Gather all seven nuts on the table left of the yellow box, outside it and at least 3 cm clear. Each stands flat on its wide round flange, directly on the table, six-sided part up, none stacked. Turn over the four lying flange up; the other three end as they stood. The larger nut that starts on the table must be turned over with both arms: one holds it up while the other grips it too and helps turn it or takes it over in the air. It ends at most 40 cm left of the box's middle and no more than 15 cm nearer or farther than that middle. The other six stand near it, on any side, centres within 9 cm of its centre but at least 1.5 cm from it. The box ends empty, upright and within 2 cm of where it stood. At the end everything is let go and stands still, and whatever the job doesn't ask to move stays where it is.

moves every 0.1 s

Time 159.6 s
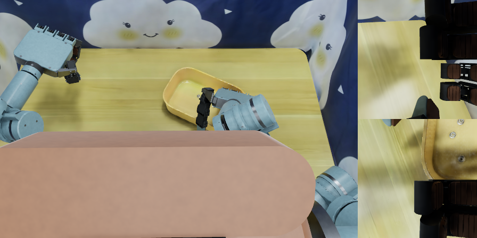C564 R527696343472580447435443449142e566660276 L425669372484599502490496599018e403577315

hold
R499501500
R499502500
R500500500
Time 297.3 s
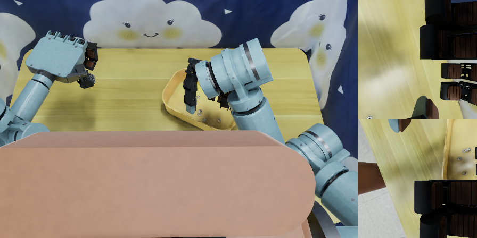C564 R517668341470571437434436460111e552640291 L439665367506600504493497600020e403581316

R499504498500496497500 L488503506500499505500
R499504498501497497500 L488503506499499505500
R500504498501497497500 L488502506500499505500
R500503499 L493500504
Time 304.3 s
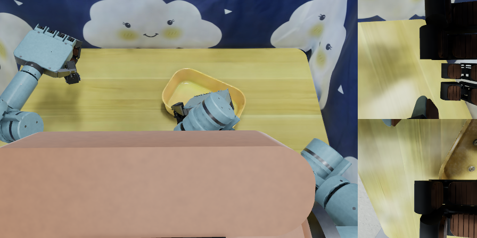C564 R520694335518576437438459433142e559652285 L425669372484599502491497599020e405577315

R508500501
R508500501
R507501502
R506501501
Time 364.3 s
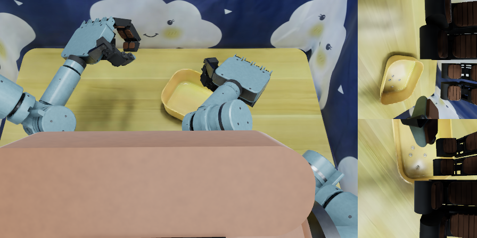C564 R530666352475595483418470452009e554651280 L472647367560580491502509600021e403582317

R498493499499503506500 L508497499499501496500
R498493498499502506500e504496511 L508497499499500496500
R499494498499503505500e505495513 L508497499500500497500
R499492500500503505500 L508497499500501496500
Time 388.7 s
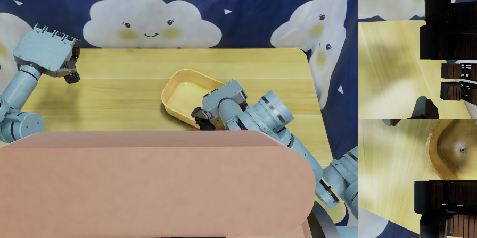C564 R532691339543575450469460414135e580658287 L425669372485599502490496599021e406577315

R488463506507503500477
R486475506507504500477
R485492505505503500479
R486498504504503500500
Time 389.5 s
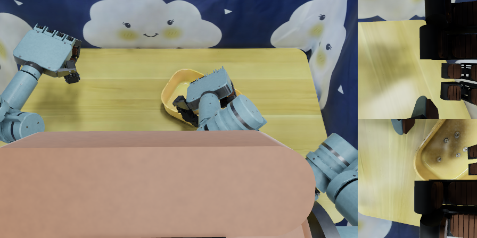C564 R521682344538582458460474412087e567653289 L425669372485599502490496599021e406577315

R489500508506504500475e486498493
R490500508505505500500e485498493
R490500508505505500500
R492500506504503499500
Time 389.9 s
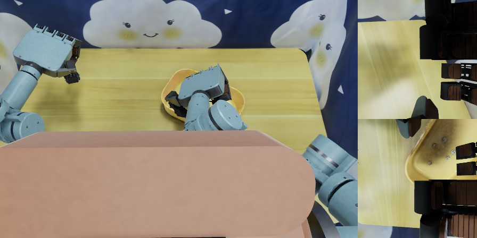C564 R518682347535586462454480414070e562652287 L425669372485599502490496599021e406577315

R497502508505503499481
R500503512508505500481
R502503512509505499500
R501502508506503499500
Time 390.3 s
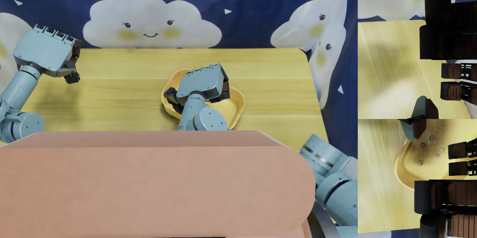C564 R517683352533589470447491416049e560652286 L425669372485599502490496599021e406577315

R503503508505502499488
R506503510507503499488
R508503510508503499500
R507504510507503500500e500506491
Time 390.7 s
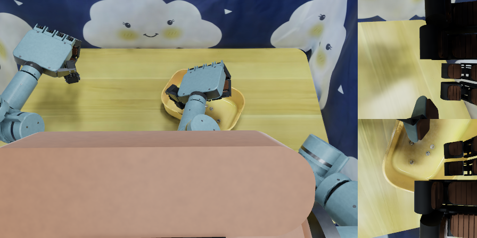C564 R519683357532592479444501417037e560652286 L425669372485599502490496599021e406577315

R507504508507503500484e499506489
R509506507507502499484
R509506508507502499500
R510505508507503499500
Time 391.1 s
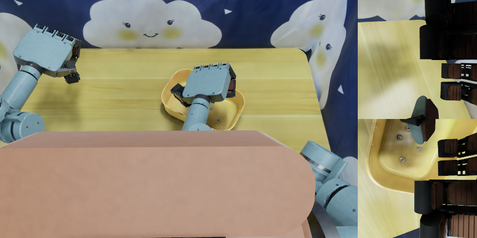C564 R522685360531594487441509420019e561654283 L425669372485599502490496599021e406577315

R507504506505502499500
R504507504503501500500e496504489
R503511504503501500500e494504486
R503515503502501500500
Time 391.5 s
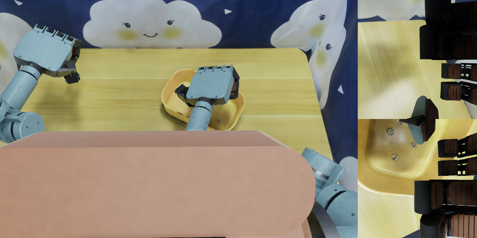C564 R525689363531595493438514423020e560656280 L425669372485599502490496599021e406577315

R502513503503501499500
R502512503503502499500
R501510503503501499500
R501505502e493500491
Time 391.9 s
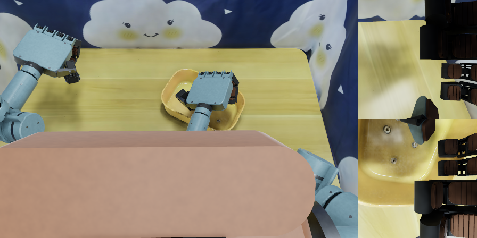C564 R526694364532595497437518425020e558655278 L425669372485599502490496599021e406577315

R501505501e493500490
R499509499
R499509499
R500507500
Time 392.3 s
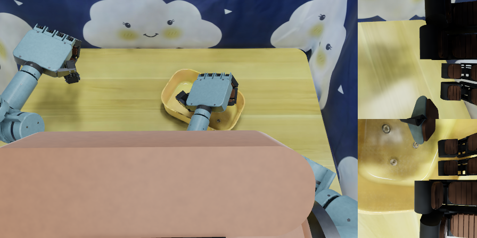C564 R526698364532595496437518425020e555655276 L425669372485599502490496599021e406577315

R500506500
R500506500
R500505500
R500505500e493498495
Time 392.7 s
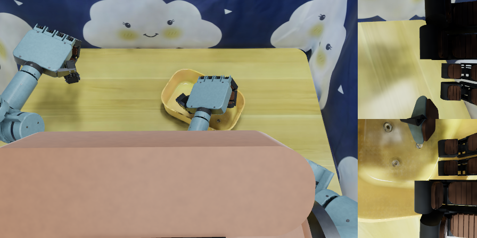C564 R526700364532595497437519425020e554654275 L425669372485599502490496599021e406577315

R499504500e492497494
R499504500
R500504500
R500503500
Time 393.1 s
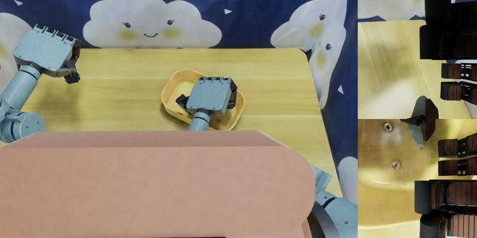C564 R526702364532595496437518425020e552654274 L425669372485599502490496599021e406577315

R500503500
R499502500
R499502500
R499502501
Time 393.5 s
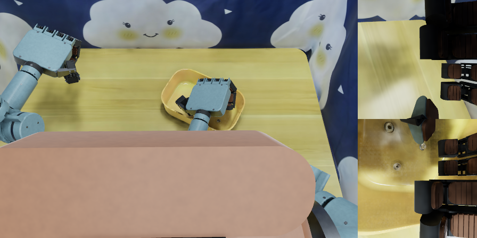C564 R526704364532595496437518425020e551653274 L425669372485599502490496599021e406577315

R500502501
R500502500
hold
R500501500
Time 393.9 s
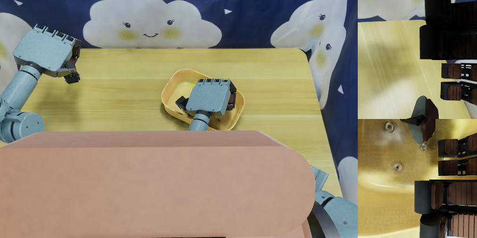C564 R526704364532595496437518425020e550652274 L425669372485599502490496599021e406577315

R500502500
R500503500
R499502500
R499501500
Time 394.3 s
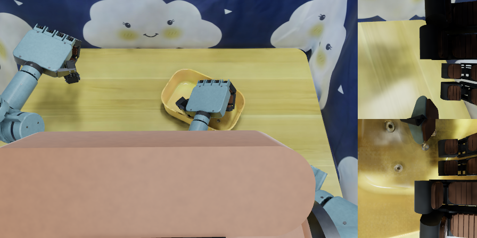C564 R526705364532595496437518425020e550652274 L425669372485599502490496599021e406577315

hold
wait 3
R501501500
R502501500
R502501500
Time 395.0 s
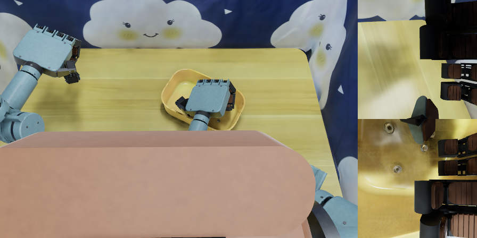C564 R526705364532595497437518425020e550652274 L425669372485599502490496599021e406577315

R502501500
R502501499
R502501499
R503501500499501500500
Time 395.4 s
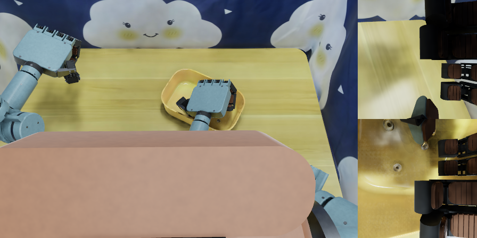C564 R526706364532595497437518424020e551653274 L425669372485599502490496599021e406577315

R503501500
R502501500
R502501499
R502501499
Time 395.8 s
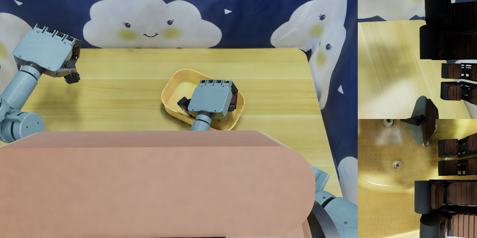C564 R527706364532595496437518425020e551653274 L425669372485599502490496599021e406577315

R502502500e499501496
R502501500
R502502498
R500501499
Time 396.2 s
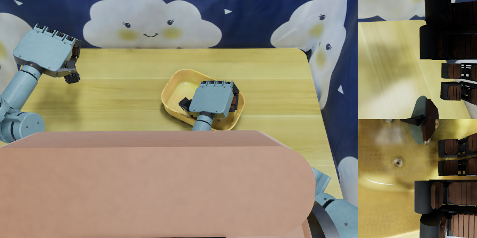C564 R528706364531595496437518425020e551654273 L425669372485599502490496599021e406577315

R500502500
R500502501
R500502500
R500502500
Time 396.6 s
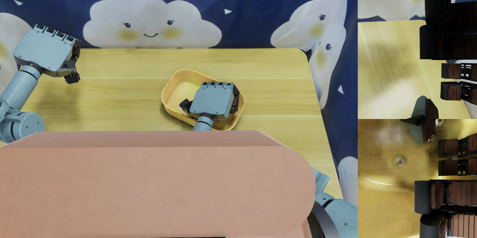C564 R529708363532595495436518425020e551653273 L425669372485599502490496599021e406577315

hold
hold
R500502500
R500503500
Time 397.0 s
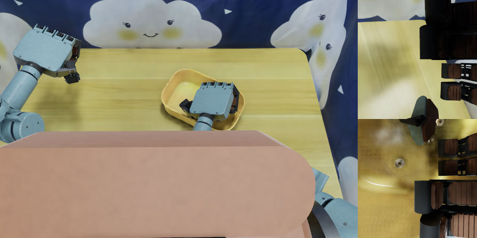C564 R529708364531595496436518425019e550653273 L425669372485599502490496599021e406577315

R500500500
R500500500
hold
hold
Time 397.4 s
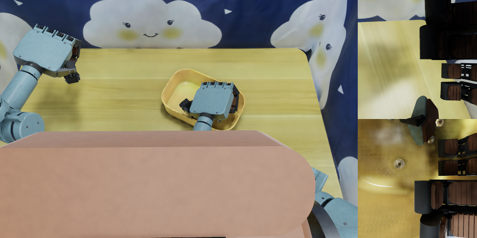C564 R529708364531595496436518425019e550652273 L425669372485599502490496599021e406577315

hold
hold
R500499500
R500498500
R501499500
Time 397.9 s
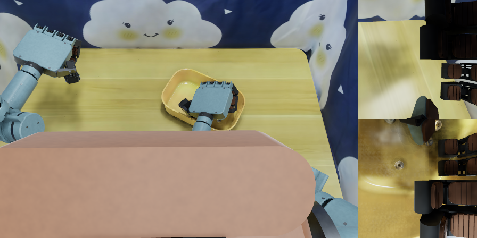C564 R528708364532595496437518425020e550652273 L425669372485599502490496599021e406577315

R502500498
hold
hold
hold
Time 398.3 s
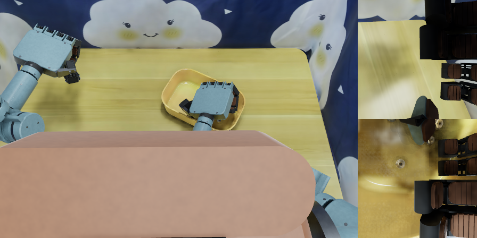C564 R529708363531595496437518425020e551653273 L425669372485599502490496599021e406577315

R500500500
R500502500
hold
hold
hold
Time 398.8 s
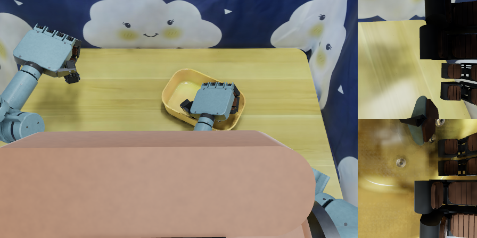C564 R529708363531595496436518425019e551653273 L425669372485599502490496599021e406577315

hold
R500500500500500500494
R500501500500500500494
R500502500
R499502500
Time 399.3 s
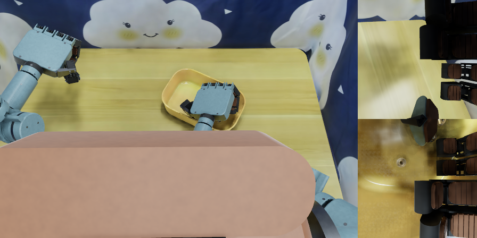C564 R529709364532595496436518425014e551653273 L425669372485599502490496599021e406577315

hold
hold
hold
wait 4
R500501500
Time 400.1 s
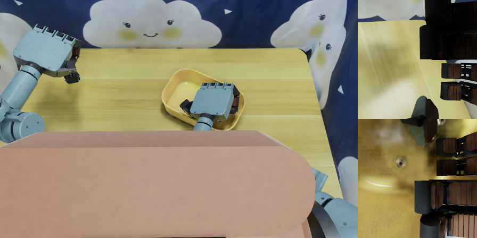C564 R529709364532595496436518425013e550652273 L425669372485599502490496599021e406577315

hold
R500501500500500500494
R500502500500500500494
hold
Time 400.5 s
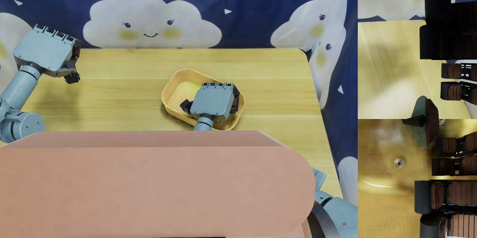C564 R529709364532595497436519425007e549652274 L425669372485599502490496599021e406577315

hold
R500498500
R500496500
R500496499
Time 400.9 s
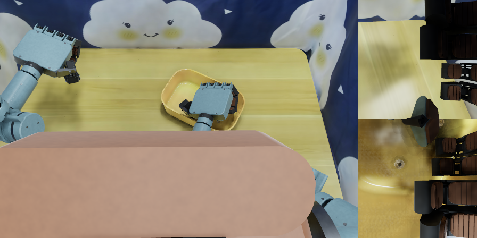C564 R528709364532595496437518425007e550652273 L425669372485599502490496599021e406577315

R501497499
hold
hold
hold
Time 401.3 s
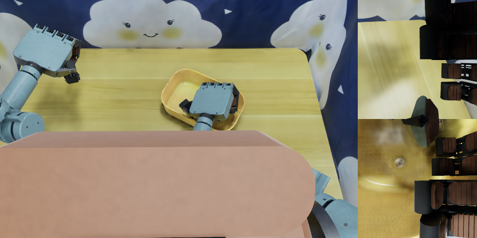C564 R529708363531595496437518425007e551654273 L425669372485599502490496599021e406577315

hold
R500498500
R500496501
R500493500
R500491500
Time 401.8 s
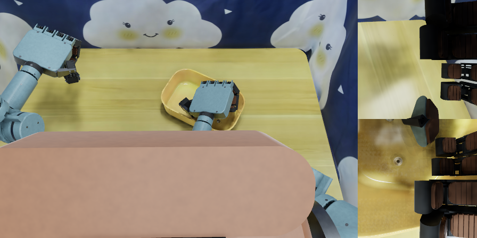C564 R528705363532595496437518425007e553655272 L425669372485599502490496599021e406577315

R500491500
R500489500
R500488500
R500487500
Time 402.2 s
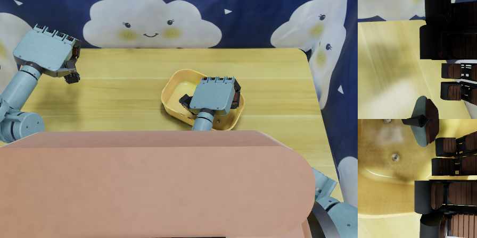C564 R528700363532595496437518425007e555656272 L425669372485599502490496599021e406577315

R500486500
R500485500
R500485500
R500485500
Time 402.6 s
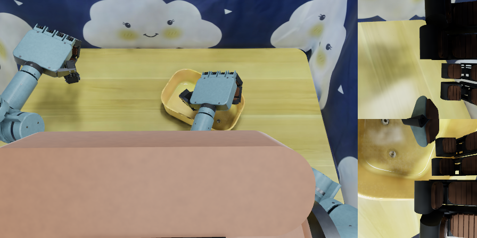C564 R528693363532595496437518425007e557658271 L425669372485599502490496599021e406577315

R500486500
R500486500
R500489500
R500492500
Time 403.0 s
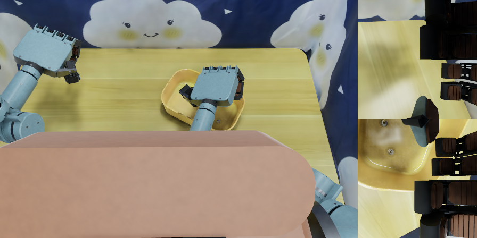C564 R528688363532595496437518425007e558658271 L425669372485599502490496599021e406577315

R500496500e504501505
Re504500505
hold
hold
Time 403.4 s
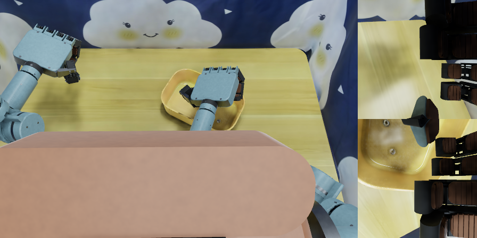C564 R528689363531595495437517425007e558658272 L425669372485599502490496599021e406577315

hold
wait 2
R499500499
R497499499499499501500
R494498498498498501500
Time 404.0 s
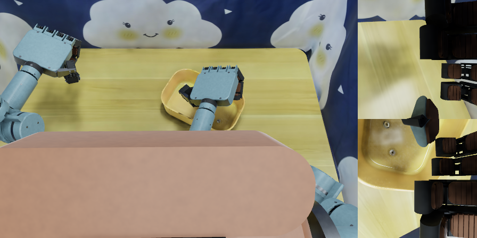C564 R528688363531595495437517424007e558658272 L425669372485599502490496599021e406577315

R492497496498498501500
R490497495497497502500
R489497495497497502500
R488497496497497502500
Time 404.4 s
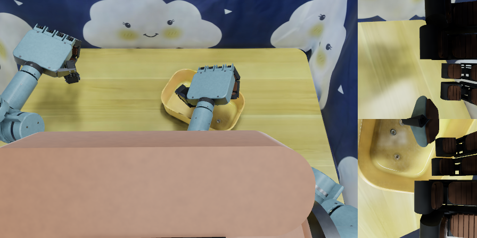C564 R524686361530595492440512421007e558658271 L425669372485599502490496599021e406577315

R487497495497496502500
R488497495497496502500e502500504
R488497495497496502500e502499505
R488497497498496502500
